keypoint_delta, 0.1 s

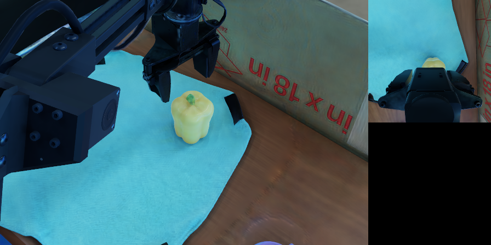R -3 486 468, -1 100 0, 76 1 65, 52. Camera 581, 0 77 64, 100 0 0

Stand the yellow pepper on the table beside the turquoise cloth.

R504500500499500499499500499
